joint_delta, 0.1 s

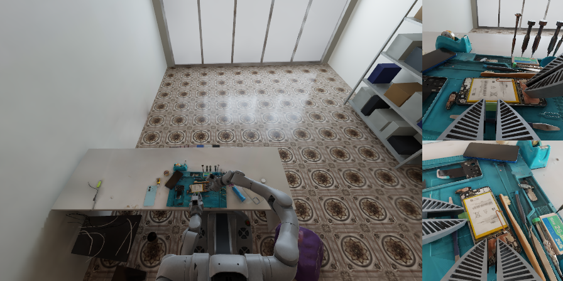R joints -19 -28 -78 -91 51 -53 21, 545 119 29, 17 55 -82, 95 -30 0, 12. L joints 115 5 11 -138 -10 46 22, 498 192 23, 86 7 -50, 9 -100 0, 17. Camera -52 34 1289, 66 3 -75, 1 -100 -3

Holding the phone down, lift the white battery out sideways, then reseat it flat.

R500501499502501498501501 L500500500500500500500493
